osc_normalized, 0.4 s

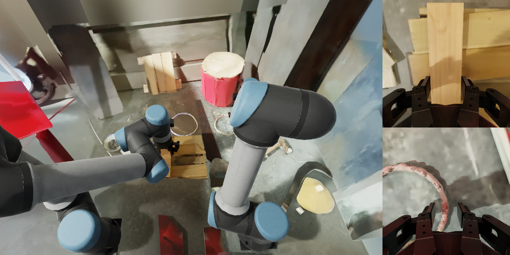R 531 -332 20, 0 0 -100, -1 -100 0, 34. L 323 55 100, 0 0 -100, -4 -100 0, 44. Camera -116 -34 946, 56 -3 -83, -5 -100 1

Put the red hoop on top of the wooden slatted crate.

[0.002, -0.003, 0.003, 0.001, -0.004, 0.004, 1.00, -0.001, 0.001, 0.023, 0.008, -0.011, 0.004, -0.41]
